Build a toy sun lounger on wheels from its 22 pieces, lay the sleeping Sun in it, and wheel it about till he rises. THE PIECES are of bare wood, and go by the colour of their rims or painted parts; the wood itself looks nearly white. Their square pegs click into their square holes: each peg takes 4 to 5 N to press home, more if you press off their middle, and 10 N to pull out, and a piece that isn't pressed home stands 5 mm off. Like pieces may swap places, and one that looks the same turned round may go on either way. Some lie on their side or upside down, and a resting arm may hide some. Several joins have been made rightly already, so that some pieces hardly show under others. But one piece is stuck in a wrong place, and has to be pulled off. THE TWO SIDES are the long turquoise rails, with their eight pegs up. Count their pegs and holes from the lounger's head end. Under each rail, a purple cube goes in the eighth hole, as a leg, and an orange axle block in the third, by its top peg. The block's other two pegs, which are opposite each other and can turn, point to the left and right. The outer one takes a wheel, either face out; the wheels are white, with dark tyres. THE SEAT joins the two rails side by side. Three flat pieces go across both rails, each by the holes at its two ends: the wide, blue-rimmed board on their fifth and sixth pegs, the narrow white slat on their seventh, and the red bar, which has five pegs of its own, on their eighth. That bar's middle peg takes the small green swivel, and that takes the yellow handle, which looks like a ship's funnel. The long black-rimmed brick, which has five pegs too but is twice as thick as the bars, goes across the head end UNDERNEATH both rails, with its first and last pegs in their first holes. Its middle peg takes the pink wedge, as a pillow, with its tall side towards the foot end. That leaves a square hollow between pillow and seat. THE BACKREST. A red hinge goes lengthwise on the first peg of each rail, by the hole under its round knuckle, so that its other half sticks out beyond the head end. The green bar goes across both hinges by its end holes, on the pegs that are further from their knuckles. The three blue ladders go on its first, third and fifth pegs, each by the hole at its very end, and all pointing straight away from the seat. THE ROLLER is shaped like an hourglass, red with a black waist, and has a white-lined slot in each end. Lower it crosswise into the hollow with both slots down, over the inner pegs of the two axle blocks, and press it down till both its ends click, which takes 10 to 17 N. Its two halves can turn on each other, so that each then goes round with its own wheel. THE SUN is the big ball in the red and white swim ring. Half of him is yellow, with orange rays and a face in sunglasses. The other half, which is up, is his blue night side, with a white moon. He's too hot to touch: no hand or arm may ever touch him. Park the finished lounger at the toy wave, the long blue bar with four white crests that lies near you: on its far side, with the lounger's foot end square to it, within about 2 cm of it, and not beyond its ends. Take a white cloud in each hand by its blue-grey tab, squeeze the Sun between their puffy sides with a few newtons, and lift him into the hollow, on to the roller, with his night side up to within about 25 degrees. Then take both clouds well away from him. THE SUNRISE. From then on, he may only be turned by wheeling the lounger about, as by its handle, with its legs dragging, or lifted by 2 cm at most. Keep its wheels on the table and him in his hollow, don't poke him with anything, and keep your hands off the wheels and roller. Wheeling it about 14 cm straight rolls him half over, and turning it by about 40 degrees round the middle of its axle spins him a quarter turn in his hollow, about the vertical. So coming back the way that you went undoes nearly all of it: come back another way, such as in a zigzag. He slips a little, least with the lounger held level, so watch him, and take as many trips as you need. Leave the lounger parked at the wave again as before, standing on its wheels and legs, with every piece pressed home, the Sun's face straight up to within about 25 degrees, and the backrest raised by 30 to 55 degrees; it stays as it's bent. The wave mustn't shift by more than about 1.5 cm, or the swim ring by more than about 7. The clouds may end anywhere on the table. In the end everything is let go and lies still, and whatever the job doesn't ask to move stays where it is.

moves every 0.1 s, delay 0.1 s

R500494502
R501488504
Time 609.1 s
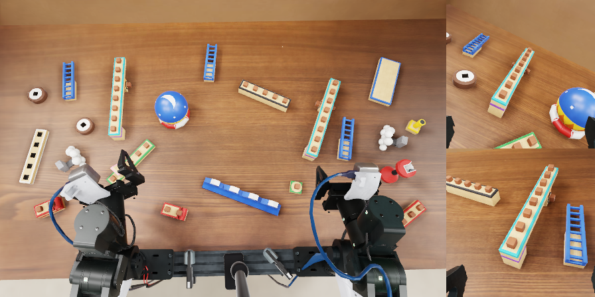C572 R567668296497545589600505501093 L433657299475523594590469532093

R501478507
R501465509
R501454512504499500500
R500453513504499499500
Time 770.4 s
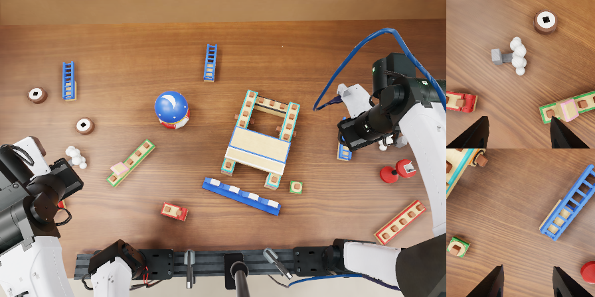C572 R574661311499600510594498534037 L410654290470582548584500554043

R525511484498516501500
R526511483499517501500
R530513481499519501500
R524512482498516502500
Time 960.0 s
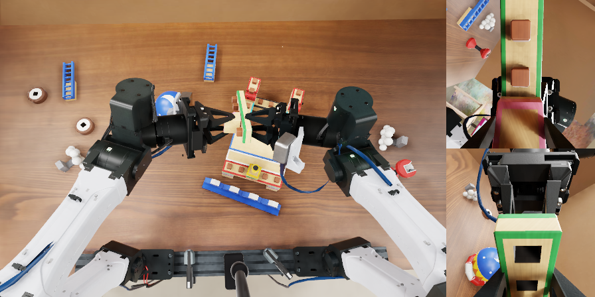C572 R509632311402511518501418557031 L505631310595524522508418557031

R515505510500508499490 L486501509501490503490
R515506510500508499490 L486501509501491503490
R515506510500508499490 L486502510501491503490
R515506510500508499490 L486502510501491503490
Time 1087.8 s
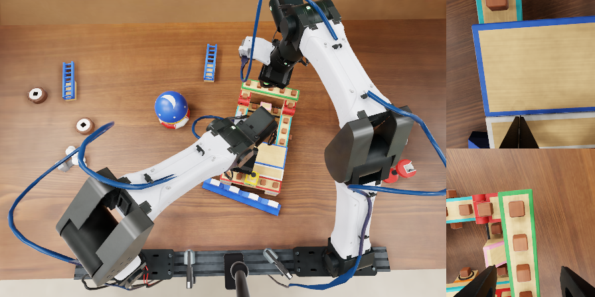C572 R528665355480597513533494594048 L507682305505598517595500470000

R479503502498508508500 L496509497
R479503501498507507500 L496509497
R483504500498505506500 L496509497
R486505499498504505500 L496509498
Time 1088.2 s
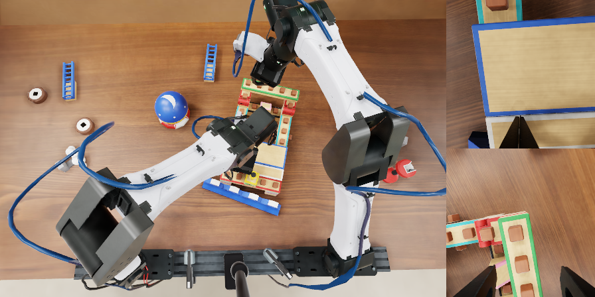C572 R523664357475596516540495591048 L507682305505598517595500470000

R487505498497503505500 L495509498
R487506497497503505500 L496509497
R486506497497503505500 L496509497
R486507496497503504500 L496509497
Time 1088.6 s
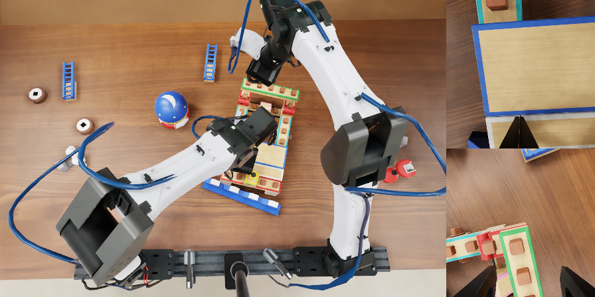C572 R520664358472594518544496590048 L507682305505598517595500470000

R490508494496502503460 L496509497
R493508494496501502460 L496509497
R495508495496500502476 L496509497
R496508495497499501495 L496509498
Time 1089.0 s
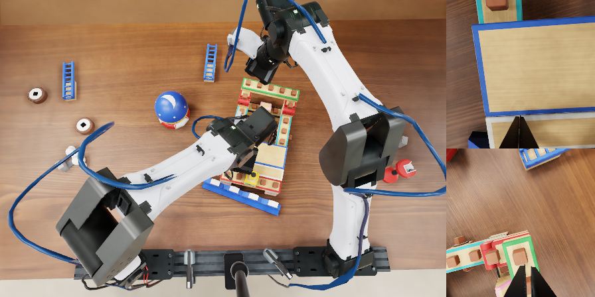C572 R518663358471594519546497589003 L507682305505598517595500470000

R496508495497499501500 L496509498
R496508495497499501500 L496509498
R497507496497499501500 L496509497
R497505497 L496509497
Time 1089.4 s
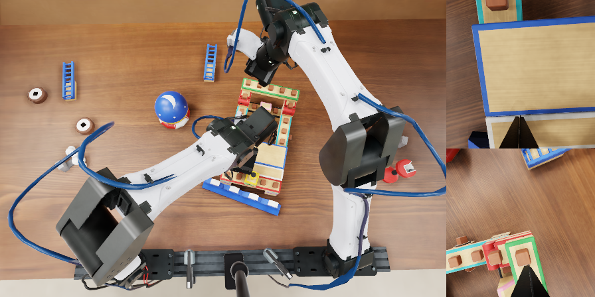C572 R517664357470594518546498589000 L507682305505598517595500470000

R498504498 L496509497
R499505499 L496509497
R500505499 L496509497
R501505500 L496509497
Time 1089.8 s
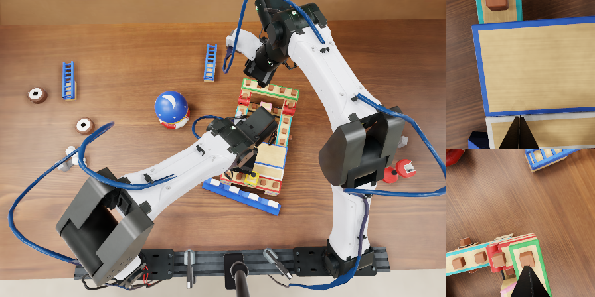C572 R517664357469594517546499589000 L507682305505598517595500470000

R501504500 L496509498
R501504500 L496509498
R501504500 L496509497
R501504500 L496509497
R501504500 L496509497
R501504500 L496509498
R501504500 L496509498
R501503500 L496509497
L496509497
L496509497
L496509498
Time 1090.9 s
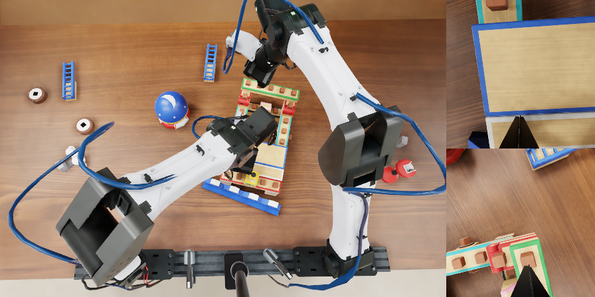C572 R517665357469594516546500589000 L507682305505598517595500470000

L496509498
R500505500 L496509497
R501509500 L496509497
R501508501 L496509497
R500505502 L496509497
R499505503 L496509497
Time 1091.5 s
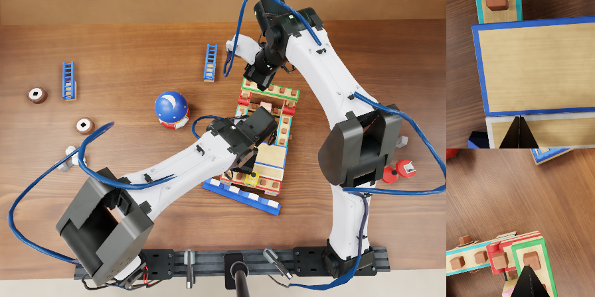C572 R517668356470594514546501589000 L507682305505598517595500470000

R499507502 L496509498
R499504501 L496509498
R499503502 L496509497
R500504501 L496509497
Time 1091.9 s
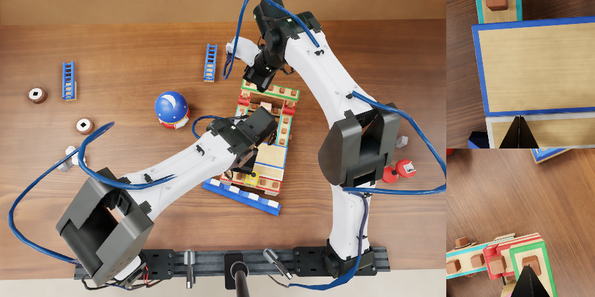C572 R517670356470594515546501589000 L507682305505598517595500470000

R500504501 L496509497
L496509498
L496509498
L496509497
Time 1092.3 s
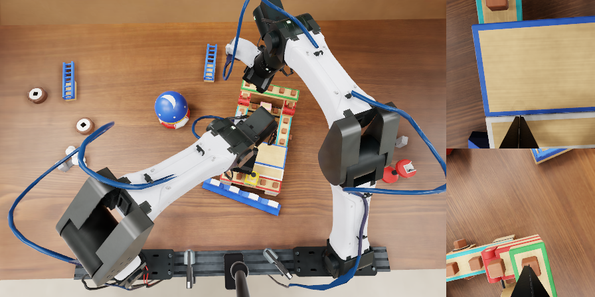C572 R516671357469594515545501589000 L507682305505598517595500470000

L496509497
L496509497
L496509497
L496509498
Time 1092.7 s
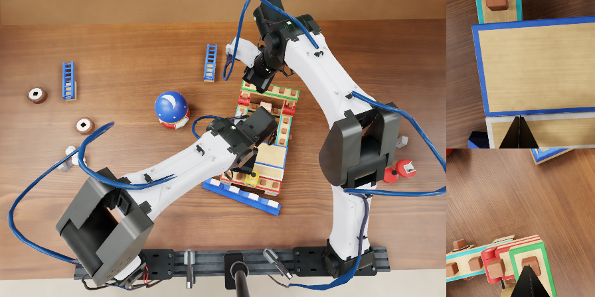C572 R516671357469594515545500589000 L507682305505598517595500470000

L496509498
L496509498
L496509497
L496509497
L496509497
L496509498
R501503501 L496509498
R501506501 L496509497
R501506501 L496509497
R501505500 L496509497
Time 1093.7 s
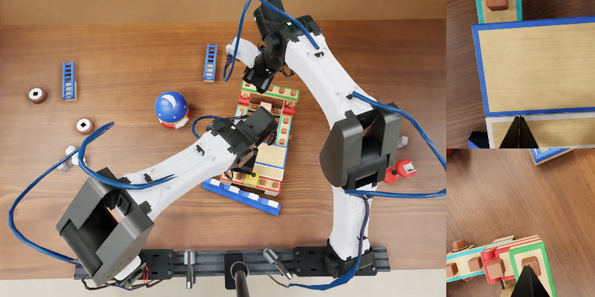C572 R516671357469594516545500589000 L507682305505598517595500470000

R501505500 L496509497
R501506500 L496509497
R500505500 L496509498
R501505500 L496509498
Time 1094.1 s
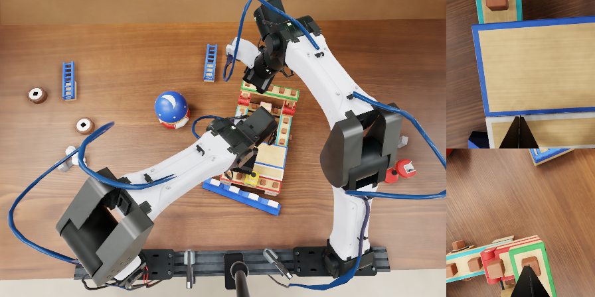C572 R516671357469594516545499589000 L507682305505598517595500470000

R501505500 L496509497
R501506500 L496509497
R500506500 L496509497
R500505500 L496509498
R501506500 L496509498
R501505501 L496509497
R501506500 L496509497
R501508501 L496509497
R501511501 L496509497
R501511500 L496509497
R500511500 L496509498
R500511499 L496509498
R501511500 L496509497
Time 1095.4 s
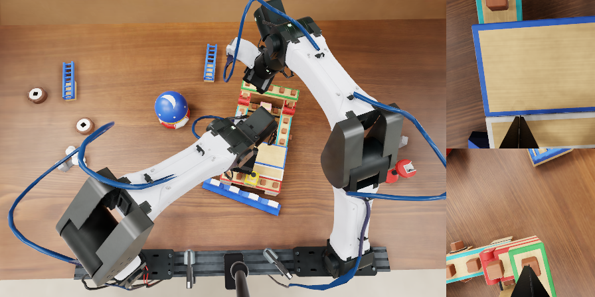C572 R516671357469593517546499589000 L507682305505598517595500470000

R501511500 L496509497
R500511500 L496509497
R500511499 L496509498
R500511499 L496509498
R501511500 L496509497
R501511500 L496509497
R501511500 L496509497
R500511499 L496509498
R500511499 L496509498
R500504499 L496509497
R501496499 L496509497
R501489500 L496509497
R501482503 L496509498
R499474506 L496509498
R497467508504500502500 L496509497
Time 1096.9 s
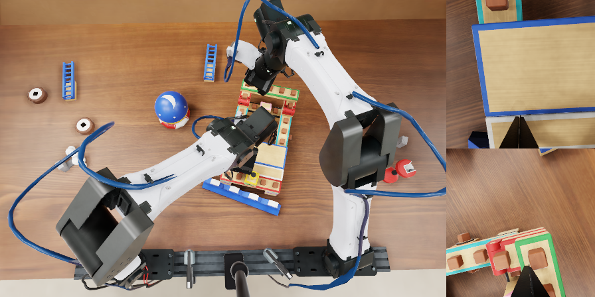C572 R518671355471595513546502589000 L507682305505598517595500470000

R496472508505500502500 L496509497
R496481507504500502500 L496509497
R497488505 L496509498
R498488505 L496509498
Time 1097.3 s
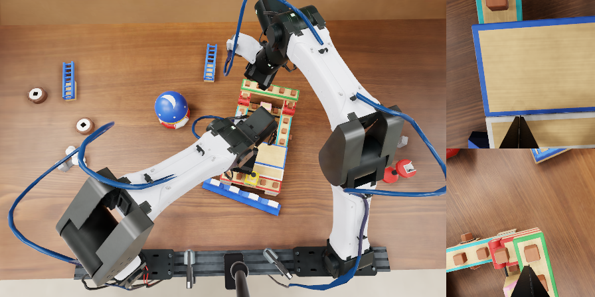C572 R517666356471595514546501589000 L507682305505598517595500470000

R497488505 L496509497
R497488505 L496509497
R497490504 L496509497
R498495502 L496509497
R499498500 L496509498
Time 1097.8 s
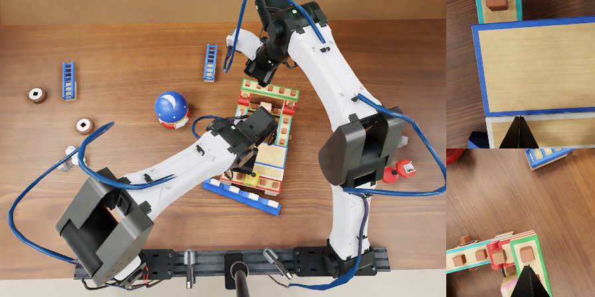C572 R517663357470594517546499589000 L507682305505598517595500470000

L496509498
L496509497
L496509497
L496509497
R495505503500504500540 L496509497
R490509506501509499540 L496509498
R487515512502516497538 L495509498
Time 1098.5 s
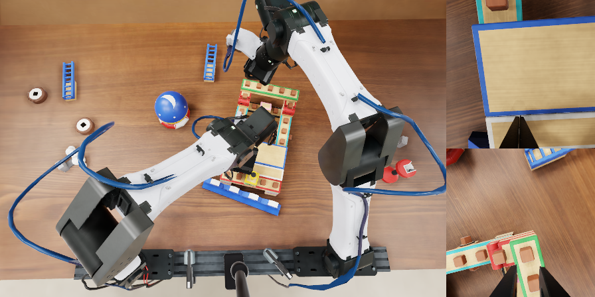C572 R516664358470594518549499587040 L507682305505598517595500470000

R484521514502521496516 L496509497
R484525514503525495508 L496509497
R486525515503528495500 L496509497
R489524513504529496500 L496509497
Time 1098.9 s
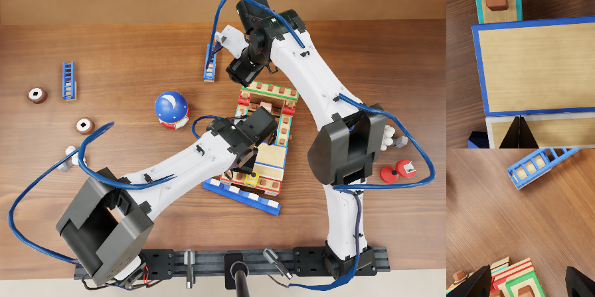C572 R509668362475593526562495578056 L507682305505598517595500470000

R490525513504530497500 L496509497
R491523512505530498500 L496509497
R491525510505530499500 L496509498
R491524509507530500500 L496509498
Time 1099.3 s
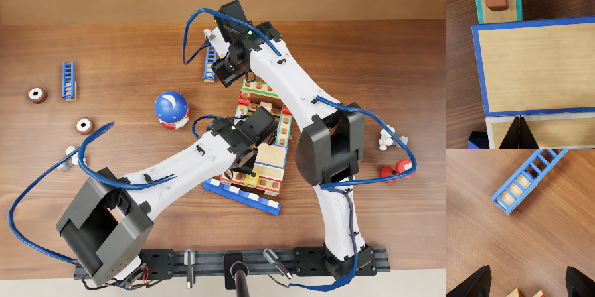C572 R502673367482591538580491559056 L507682305505598517595500470000

R491523507507530501500 L496509498
R492523504507529502500 L496509497
R492523504507529503500 L496509497
R494522503507527504500 L496509497
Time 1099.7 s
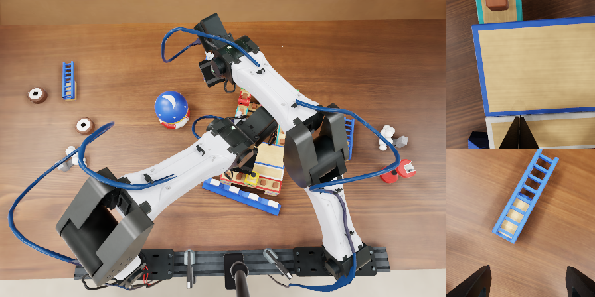C572 R495678371489586549593491536056 L507682305505598517595500470000

R500518501505520501500 L496509498
R507513499502514499500 L496509498
R509512498501508497500 L496509497
R508513498500505496500 L496509497
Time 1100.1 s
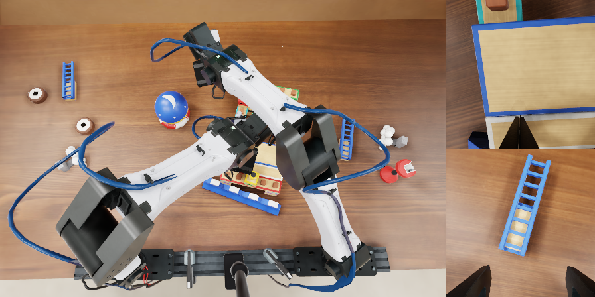C572 R492679372493583555598495519056 L507682305505598517595501470000

R507513497500503496500 L496509497
R506513497500503496500 L496509497
R506514496499502496500 L496509497497500502500
R504514495498501496500 L496509497497500501500
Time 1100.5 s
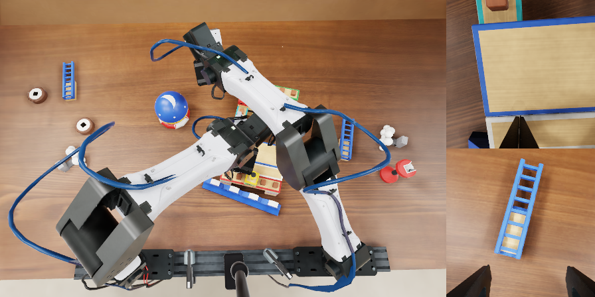C572 R493679373496582557599494516056 L507682305505598517595501470000

R502513495498500497500 L497509497497500501500
R500512495498499498500 L497509497497500501500
R499512496 L497509497497500501500
R498510497 L497509497497500501500
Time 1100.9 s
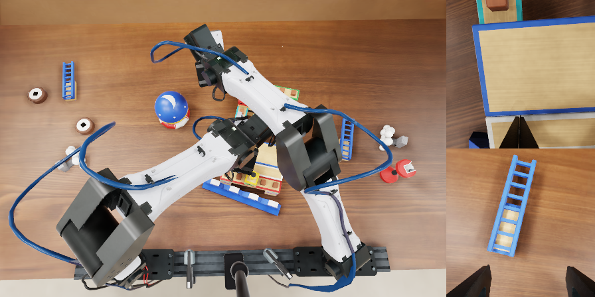C572 R495680372498582557599492515056 L507682305504598518595502470000

R498509497 L497509497496500500500
R498509497 L497509497496500500500
R498509497 L497509496496500501500
R498509497 L497509497496500500500
R498509497 L497509497496500500500
R498509498 L497509496496500500500
R498509497 L497509497496500500500
R498508497 L497509496496500500500
R498508497 L497509496496500500500
R499508498 L497509496496500500500
R498508498 L497509497496500500500
R499508498 L497509497496500500500
R498508498 L497509496496500500500
R510508504498502499500 L497509497496500500500
R520508509498504499500 L497509497496500500500
R526507513498506499500 L497509497496500500500
R528507514498506499500 L497509496496500500500
R530507515499506499500 L497509496496500500500
R534506518499507499500 L497509497496500500500
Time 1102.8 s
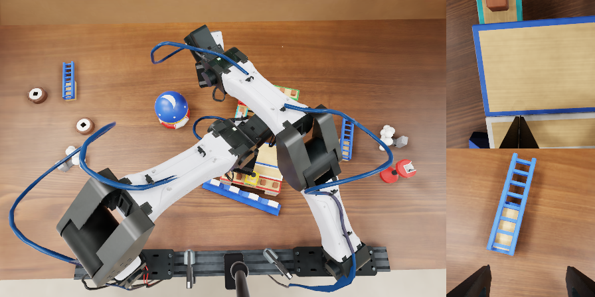C572 R495680372498582557599492515056 L507682305504598518595502470000

R537506519499508499500 L497509497496500500500
R500500500500500500500 L497509496496500500500
R500500500 L497509497496500500500
R499500500 L497509497496500500500
R501499501 L497509496496500500500
R502498501 L497509497496500500500
R501497501 L497509497496500500500
R497497499 L497509497496500500500
R496487500502501501500 L497509497496500500500
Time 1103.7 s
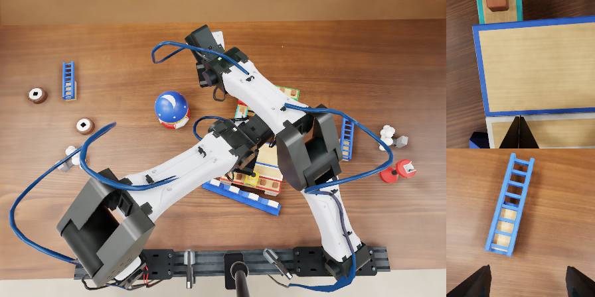C572 R495680372498582557599492514056 L507682305503598519595503470000

R496477502504501502500 L497509497496500500500
R500500500500500500500 L497509496496500500500
R500500500 L497509497496500500500
R501504500 L497509497495500500500
R501509500 L497509497495500500500
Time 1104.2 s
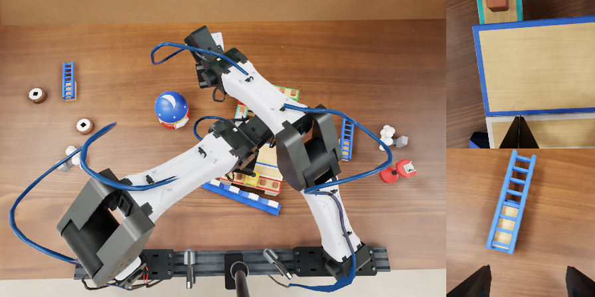C572 R495681372498583556599492515056 L507682305503598519595503470000

R501508500 L497509497495500499500
R502507499 L497509497495500499500
R502506499 L497509496495500499500
R502505499 L497509497495500499500
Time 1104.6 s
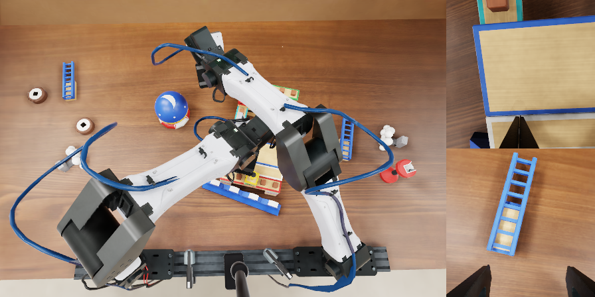C572 R495681372498582557599492515056 L507682305503598519595503470000

R503504500 L497509497495500499500
R503503500 L497509497495500499500
R502502500 L497509496495500499500
R503501500 L497509496495500499500
R502500501 L497509496495500499500
R502499502 L497509497495500499500
R502498502 L497509496495500499500
R501497503 L497509496495500499500
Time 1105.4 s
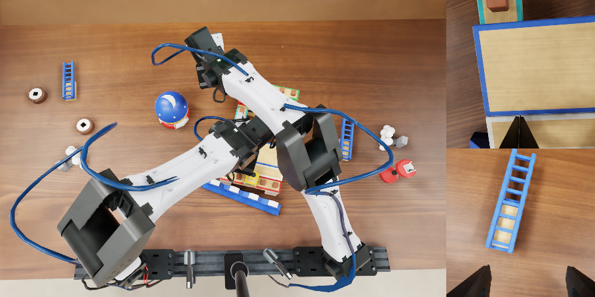C572 R495681371499583556599492515056 L507682305503598519595503470000

R501497503 L497509497495500499500
R501495504 L497509497495500499500
R500492504501500501500 L497509496495500499500
R500490505 L497509497495500499500
R500487506503500502500 L497509497495500499500
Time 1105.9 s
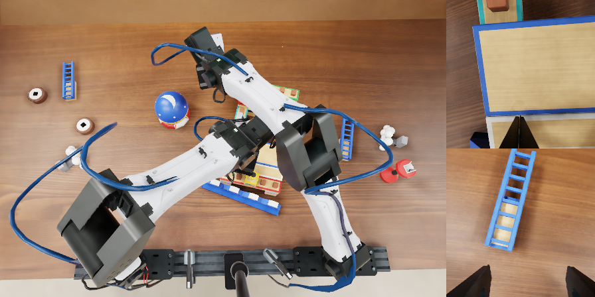C572 R495681371499583556598491515056 L507682305503598519595503470000

R499485506503500502500 L497509496495500499500
R499483506503500502500 L497509497495500499500
R500483506503500502500 L497509497495500499500
R500483506503500502500 L497509496495500499500
R499483506503500502500 L497509496495500499500
R499483506503500502500 L497509497495500499500
R499483506503500502500 L497509496495500499500
R499484506503500502500 L497509497495500499500
R500484505503500502500 L497509497495500499500
R501485505503501502500 L497509497495500499500
R501485505503501502500 L497509496495500499500
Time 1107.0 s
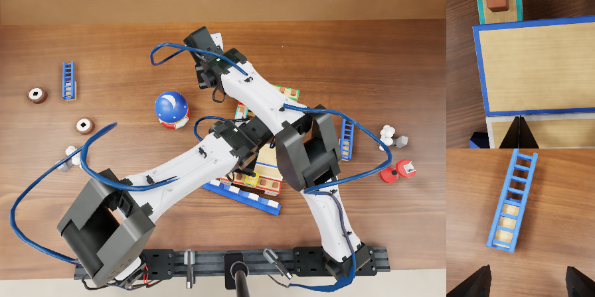C572 R495681371499583556598491516056 L507682305503598519595503470000

R501485505503501502500 L497509496495500499500
R501486504503501502500 L497509496495500499500
R501486504502501502500 L497509497495500499500
R501487504502501502500 L497509497495500499500
R501487504502501502500 L497509497495500499500
R501489503 L497509496496501500500
R501490502 L497509497496501500500
R500491502 L497509497496501500500
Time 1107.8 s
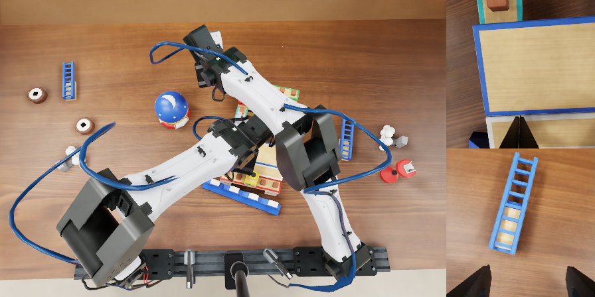C572 R494680372498582557598492516056 L507682305504598518595502470000

R500492501 L497509497496501500500
R500493501 L497509496496500500500
R500494500 L497509497496500500500
R500495500 L497509496496501500500
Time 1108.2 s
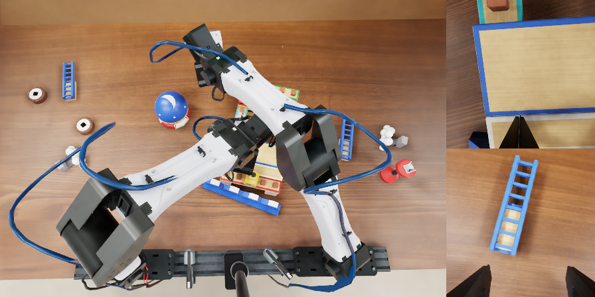C572 R494679372498582557598492516056 L507682305504598518595502470000

R499495500 L497509497496501500500
R500495500 L497509497496501501500
R500495500 L497509496496501501500
R500495500 L497509497496500500500
R500495500 L497509497496501500500
R500495500 L497509497496501501500
R500495500 L497509496496501501500
R500497500 L497509497496501500500
L497509497496501500500
L497509497496501501500
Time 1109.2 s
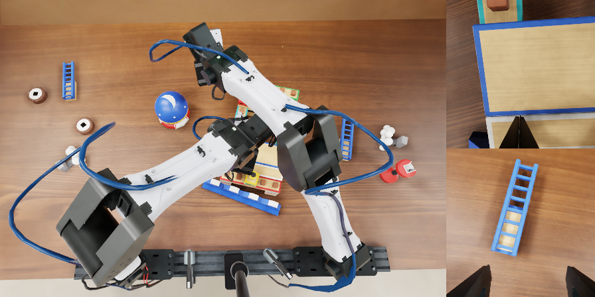C572 R494678372497582558598492516056 L507682305504598518595502470000

L497509496496501501500
L497509497497501501500
R501498500501500500500 L497509497497501501500
R501494501 L497509497497501501500
R506490504502501501500 L497509496496501501500
R510487507503502502500 L497509497496501501500
R515487509503503501500 L497509497497501501500
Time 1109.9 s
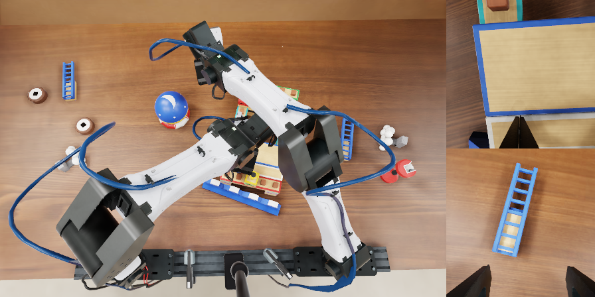C572 R494676372497581558599493515056 L507682305504598518595502470000

R518490510502504501500 L497509497497501501500
R518495509501504500500 L497509497496501501500
R515499507500503500500 L497509497496501501500
R512499506 L497509497497501501500
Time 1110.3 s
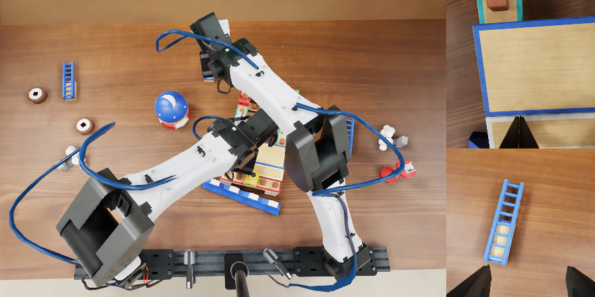C572 R499672375497579561599495512056 L507682305504598518595502470000

R512499505500502500500 L497509497497501501500
R511497505501502500500 L497509497496501501500
R511496505 L497509496496501501500
R510498504501502500500 L497509497497501501500
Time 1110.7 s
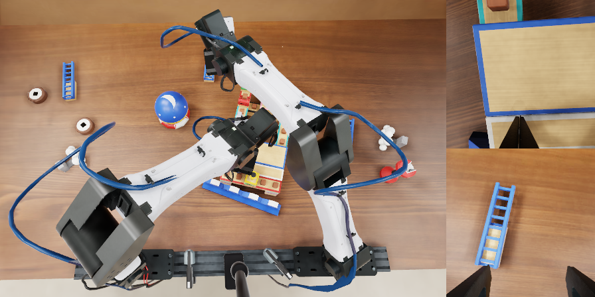C572 R501671376498579561599495510056 L507682305504598518595502470000

R508501503 L497509497497501501500
R507504502 L497509497496501501500
R506505502 L497509497496501501500
R506505502 L497509497497501501500
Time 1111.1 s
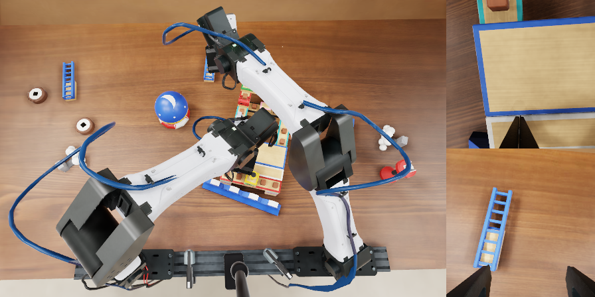C572 R502669377498579562599495509056 L507682305504598518595502470000

R506506501 L497509497497501501500
R506505501 L497509497496501501500
R505506501 L497509496496501501500
R503505500 L497509497497501501500
R502504500 L497509497497501501500
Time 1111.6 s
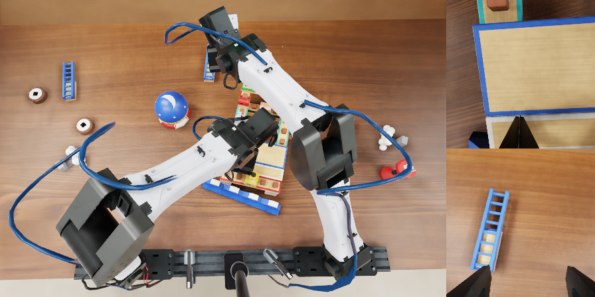C572 R503670377498578562600495509056 L507682305504598518595502470000

R501504499 L497509497496501501500
R501503499 L497509497496501501500
L497509497497501501500
L497509497497501501500
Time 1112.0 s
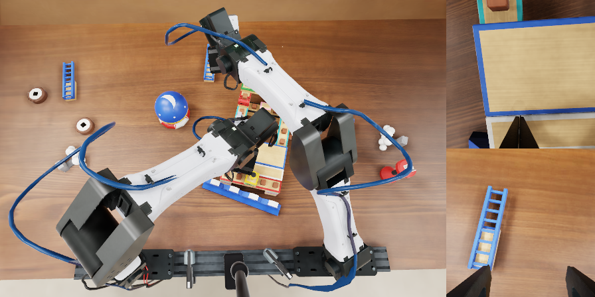C572 R503671377499579561600495509056 L507682305504598518595502470000

L497509497496501501500
L497509497496501501500
L498502498500500498500
L500494500504500496500
L499492501506500494500
L498489502506500493500
L489482500506499492500
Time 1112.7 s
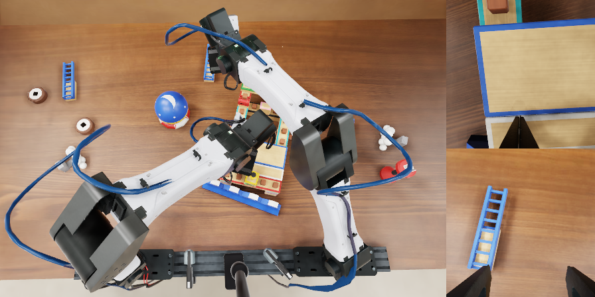C572 R503671377499579561600495509056 L507682305508597521595499470000

L482475497507500492500
L475465497509500490500
L472459499511500488500
L478468500509501491500
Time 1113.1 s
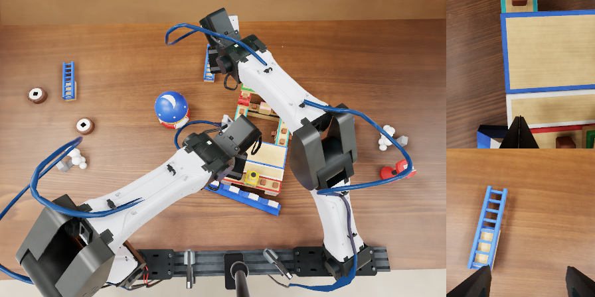C572 R503671377499579561600495508056 L501677303515595527596493472000

L476472499507502493500
L471475497505503495500
L467473496504503496500
L469468495505502497540
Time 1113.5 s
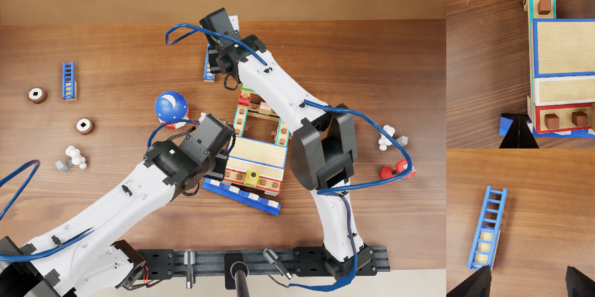C572 R503671377499579561600495508056 L492669302521592532595488473000

L472467493505502498540
L471466494506500498538
L470463497507499498516
L469460500508498498508
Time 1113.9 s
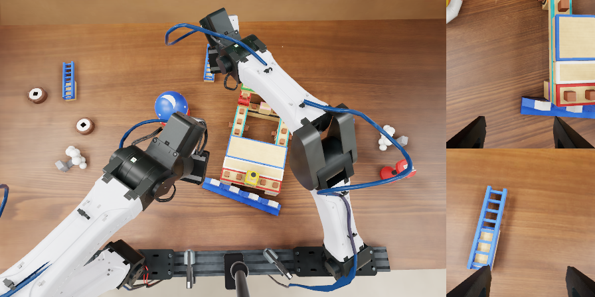C572 R503671377499579561600495508056 L480661299521591535596487475054

L479465503508499497500
L480462509509499497500
L475462510509498498500
L469458512510497499500
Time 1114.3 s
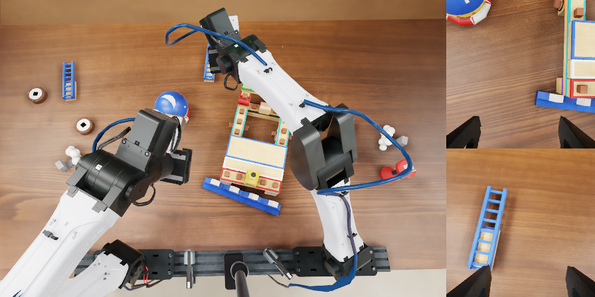C572 R503671377499579561600495508056 L473655299520591538597487479055

L478464509509499499500
L478466512509499500500
L474468515508498501500
L467465520509496501500
